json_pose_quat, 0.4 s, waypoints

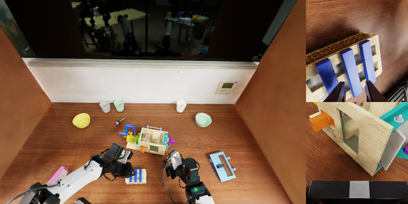R 239 -144 101, 72 49 -49, 57 -82 3, 72. L 177 54 74, 1 -60 -80, -16 -79 59, 21. Camera -57 -32 886, 69 -3 -73, -1 -100 3
{"right": {"position": [0.239, -0.144, 0.101], "rotation": [0.140, -0.822, -0.266, -0.484], "gripper": 0.072}, "left": {"position": [0.177, 0.054, 0.074], "rotation": [0.314, 0.946, -0.076, 0.029], "gripper": 0.021}}

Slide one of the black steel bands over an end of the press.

{"right": {"position": [0.195, -0.087, 0.084], "rotation": [0.239, -0.741, -0.438, -0.450], "gripper": 0.060}, "left": {"position": [0.175, 0.053, 0.073], "rotation": [0.317, 0.945, -0.073, 0.022], "gripper": 0.010}}
